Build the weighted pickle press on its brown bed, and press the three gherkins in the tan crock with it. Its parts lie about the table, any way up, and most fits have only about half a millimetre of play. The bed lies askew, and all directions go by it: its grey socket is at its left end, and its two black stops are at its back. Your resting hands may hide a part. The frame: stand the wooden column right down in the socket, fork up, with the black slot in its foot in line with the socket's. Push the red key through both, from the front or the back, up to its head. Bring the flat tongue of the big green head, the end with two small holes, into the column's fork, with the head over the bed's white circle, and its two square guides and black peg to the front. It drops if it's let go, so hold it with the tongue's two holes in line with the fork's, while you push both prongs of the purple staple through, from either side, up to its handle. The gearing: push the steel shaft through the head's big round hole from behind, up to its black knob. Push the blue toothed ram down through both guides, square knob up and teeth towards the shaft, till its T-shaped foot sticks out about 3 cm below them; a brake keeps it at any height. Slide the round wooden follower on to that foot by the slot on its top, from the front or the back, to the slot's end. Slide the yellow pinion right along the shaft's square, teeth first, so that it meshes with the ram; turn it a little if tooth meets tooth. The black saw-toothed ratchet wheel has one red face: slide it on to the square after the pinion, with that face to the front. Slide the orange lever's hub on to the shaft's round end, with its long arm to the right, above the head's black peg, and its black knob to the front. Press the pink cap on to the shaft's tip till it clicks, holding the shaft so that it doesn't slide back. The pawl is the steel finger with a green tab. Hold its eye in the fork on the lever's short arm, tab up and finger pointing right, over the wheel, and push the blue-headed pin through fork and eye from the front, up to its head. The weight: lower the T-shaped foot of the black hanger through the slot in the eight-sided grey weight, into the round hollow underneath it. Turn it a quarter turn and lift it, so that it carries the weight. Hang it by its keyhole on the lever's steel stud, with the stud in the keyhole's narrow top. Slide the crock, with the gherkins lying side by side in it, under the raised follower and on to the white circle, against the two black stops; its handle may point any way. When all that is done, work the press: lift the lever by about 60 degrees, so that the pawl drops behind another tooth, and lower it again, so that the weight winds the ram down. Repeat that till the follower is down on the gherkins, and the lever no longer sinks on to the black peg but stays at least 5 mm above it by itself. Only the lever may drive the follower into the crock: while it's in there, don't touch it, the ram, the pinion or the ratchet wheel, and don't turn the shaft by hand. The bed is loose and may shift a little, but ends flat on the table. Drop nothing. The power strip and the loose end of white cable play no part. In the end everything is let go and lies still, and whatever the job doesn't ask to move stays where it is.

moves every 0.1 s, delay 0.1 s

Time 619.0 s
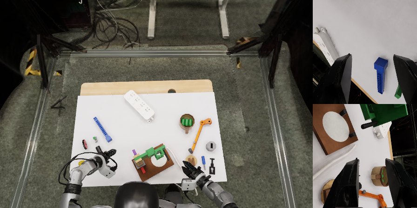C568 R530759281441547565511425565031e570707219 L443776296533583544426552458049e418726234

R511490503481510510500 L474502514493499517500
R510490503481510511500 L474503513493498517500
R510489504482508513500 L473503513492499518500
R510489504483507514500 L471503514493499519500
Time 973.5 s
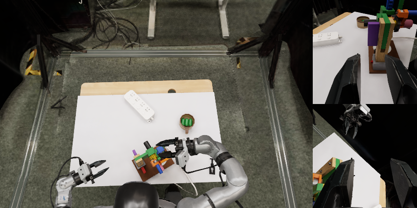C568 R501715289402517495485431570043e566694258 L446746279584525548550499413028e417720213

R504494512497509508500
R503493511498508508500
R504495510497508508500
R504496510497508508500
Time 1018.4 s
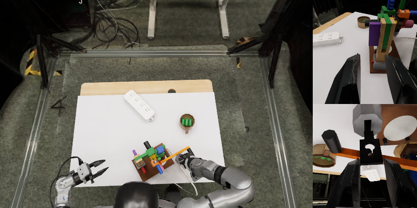C568 R529763290472587540413494451028e568688254 L446746279584525549550500414029e417720213

R502499502
R502499502
R502499502
R502499502
R501499502
R501500502
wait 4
R500500501
R499500502
R499500503
R498499503
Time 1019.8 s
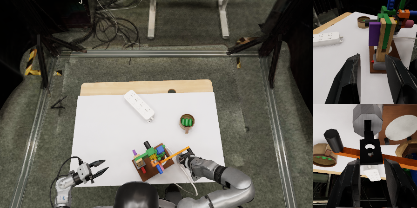C568 R529763291472587541413495451028e568688254 L446746279584525549550500414029e417720213

R499499503
R499500503
R498500504
R497500505
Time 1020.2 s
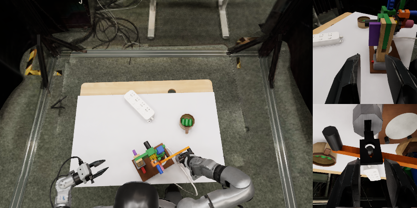C568 R529763292472587541413495451028e568688255 L446746279584525549550500414029e417720213

R497499506
R496499506
R498499504
R498499503
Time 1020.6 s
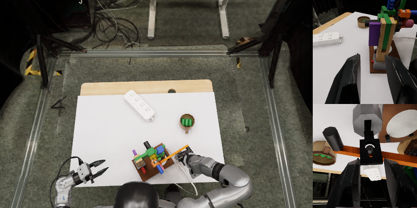C568 R528763293473587541413495451028e567689256 L446746279584525549550500414029e417720213

R499499501
hold
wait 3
R500500499501497501490
R501500497501494501490
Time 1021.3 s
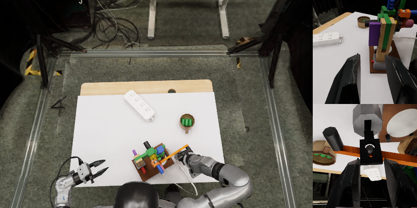C568 R528763293472587540413495451028e567689256 L446746279584525549550500414029e417720213

R501500497501494501490
R501501498500496500490
R501502498
R501502498
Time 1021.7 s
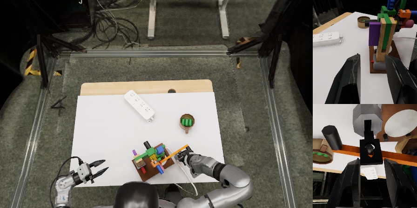C568 R528762293469586540415494448028e567688255 L446746279584525549550500414029e417720213

R501502498
R501502498
R501502498
R501502498
R501502499
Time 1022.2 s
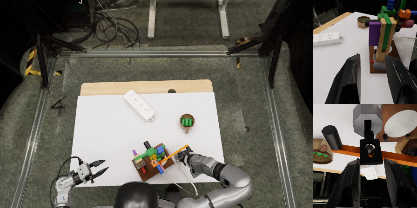C568 R528762293469587539415494447028e567688255 L446746279584525549550500414029e417720213

hold
hold
hold
R500501500
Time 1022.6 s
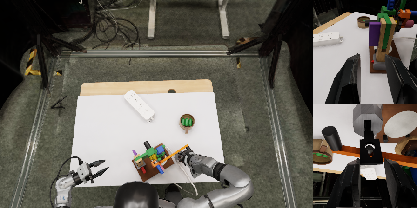C568 R528763293469587539416494447028e567688255 L446746279584525549550500414029e417720213

R499500501
R499500502
R498500503
R498499504
R498499505
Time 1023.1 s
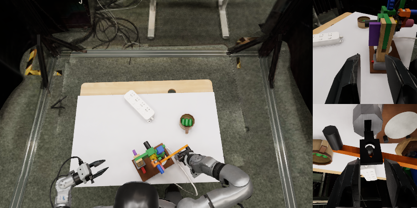C568 R528763293470587539416495446028e567689256 L446746279584525549550500414029e417720213

R497498506
R496498507
R500500500500500500490
R500500500
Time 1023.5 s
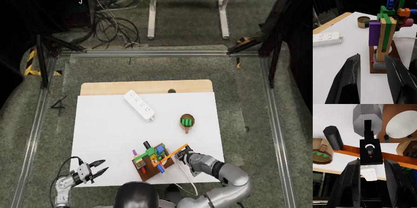C568 R528763294470587539416495446028e567689257 L446746279584525549550500414029e417720213

hold
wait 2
R501500499500499500490
R501499497500497500490
R500499497500497500490
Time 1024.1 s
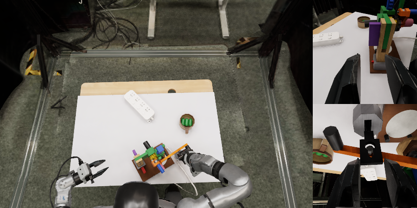C568 R528763294469587539416495446028e567689256 L446746279584525549550500414029e417720213

hold
hold
hold
R500499499
R500499498
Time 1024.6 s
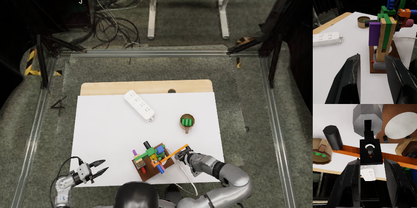C568 R528763294469587538417495444028e567688256 L446746279584525549550500414029e417720213

hold
hold
hold
hold
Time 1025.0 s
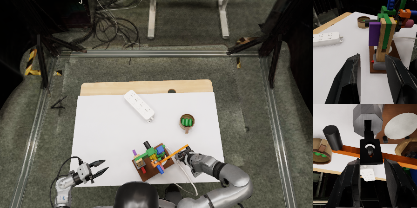C568 R528763293469587538417495444028e567688256 L446746279584525549550500414029e417720213

R499500501
R498500503
R498499504
R497499505501501501490
R496499507
R495499509
R495498509
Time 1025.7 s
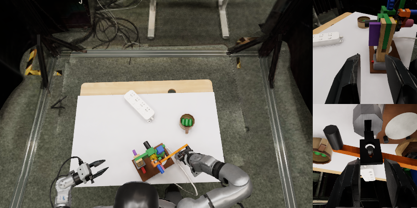C568 R528763294469587539417496444028e567688256 L446746279584525549550500414029e417720213

R500500500500500500490
R500500500
hold
hold
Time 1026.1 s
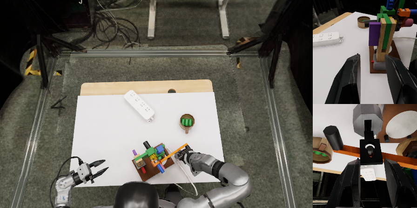C568 R528763295469587538417495444028e567689257 L446746279584525549550500414029e417720213

hold
R500500500
R500500498500499501490
R500500498
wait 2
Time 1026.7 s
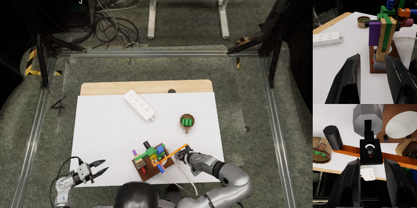C568 R528763294469587538418495444028e567688256 L446746279584525549550500414029e417720213

hold
R501499498
R501499497
R500499498
hold
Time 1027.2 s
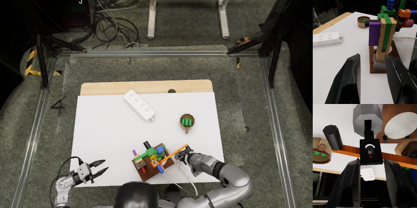C568 R528763294468587538418495444028e567688256 L446746279584525549550500414029e417720213

hold
hold
R499499500
R499498500
R499498500
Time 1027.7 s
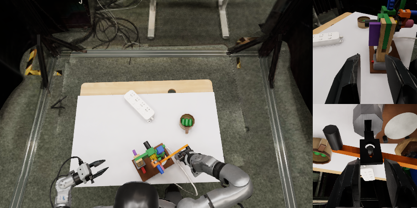C568 R528763294469587538418495444028e567688256 L446746279584525549550500414029e417720213

R498498501
R498498503
R497498504
R497498505
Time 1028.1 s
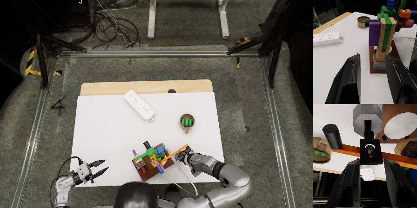C568 R528763294469587538418495443028e567688256 L446746279584525549550500414029e417720213

R497498506
R497498506
R497498506
R497498505
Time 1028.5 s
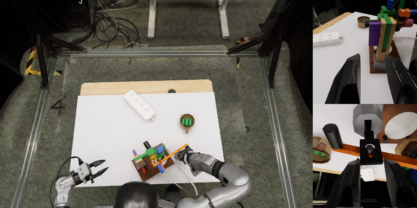C568 R528763294469587538418496443028e567688257 L446746279584525549550500414029e417720213

R500500500500500500490
R500500500
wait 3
R499499500
R499498500
R499498500
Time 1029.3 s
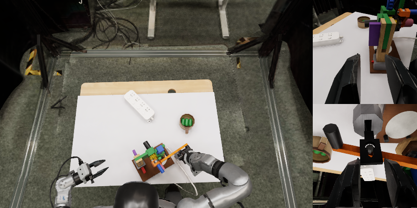C568 R528763295469587538418496443028e567688257 L446746279584525549550500414029e417720213

R498497500
R498497502
R498497502
R499498503
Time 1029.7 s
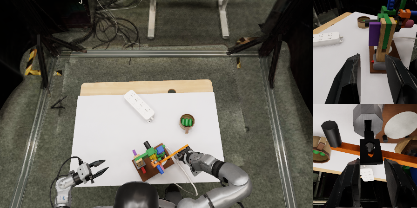C568 R527762294469587537418496443028e566688257 L446746279584525549550500414029e417720213

R499498503
R499498503
R499498503
R499498503
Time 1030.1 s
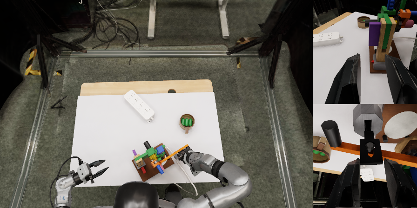C568 R527762294469588537418496443028e566688257 L446746279584525549550500414029e417720213

R499498502
R499498502
hold
hold
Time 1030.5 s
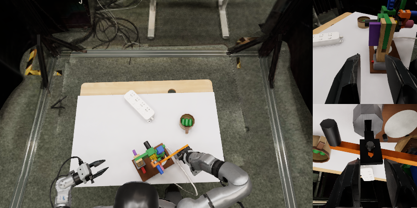C568 R527762295469587537418495443028e566688257 L446746279584525549550500414029e417720213

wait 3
R501501500501502500490
R501503500501504501490
R500504499502504499490
R499504498502502497490
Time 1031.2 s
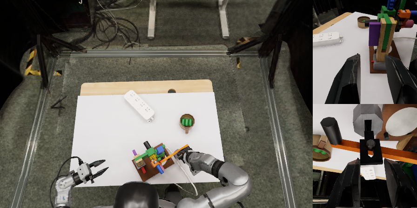C568 R527762295470587540416496446028e566689257 L446746279584525549550500414029e417720213

R498504498503500496490
R499505498503500495490
R499505497503500495490
R500505498503500494490
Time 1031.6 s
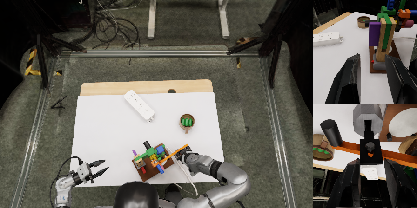C568 R527763295475587543415502447028e566690258 L446746279584525549550500414029e417720213

R500506498502499496490
R501507498
R501506498
R502506498
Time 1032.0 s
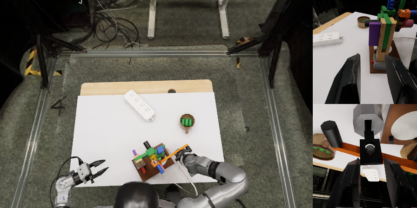C568 R527765295478587545416506447028e565691259 L446746279584525549550500414029e417720213

R502506498
R502506498
R501504499
R502503499
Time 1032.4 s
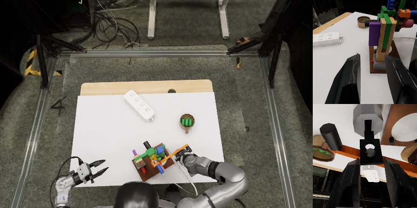C568 R527766295478587545416506447028e565692259 L446746279584525549550500414029e417720213

R501502498
R501502498
R501502498
R501502498
R501502498
R501502498
R501502498
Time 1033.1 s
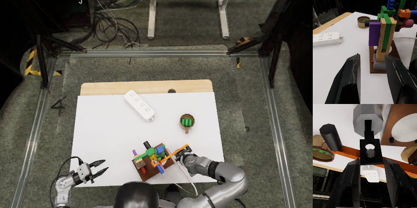C568 R527766295478587545416506446028e565692259 L446746279584525549550500414029e417720213

R501502498
R501501498
hold
R501501498
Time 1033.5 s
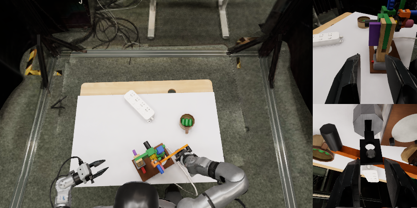C568 R527766295478586545416506446028e565692259 L446746279584525549550500414029e417720213

R501501498
R501501498
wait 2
R500501499500500500520
R500501499500500500520
R503490495500500500517
R505480489
R500466502498504505500
